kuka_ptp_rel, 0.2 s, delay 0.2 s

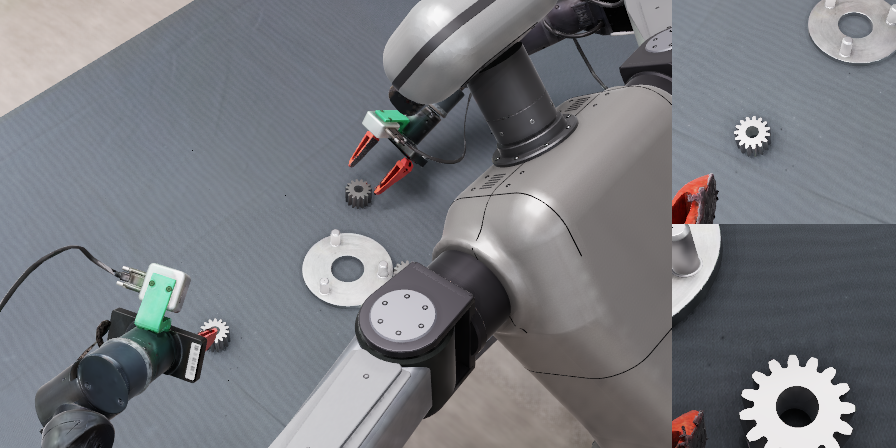R joints 6 126 -77 25 -23 -64, 403 -168 44, 17 81 -57, 98 -20 0, 61. L joints -35 78 -39 -31 40 48, 270 307 273, 30 -74 -61, -93 -38 0, 61. Camera -291 652 1247, 43 -46 -78, -73 -68 0

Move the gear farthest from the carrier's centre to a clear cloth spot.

R: PTP_REL {A1 -0.92, A2 1.49, A3 -1.81, A4 0.46, A5 0.42, A6 -1.26}
R: GRIP(60.6)
L: GRIP(60.7)
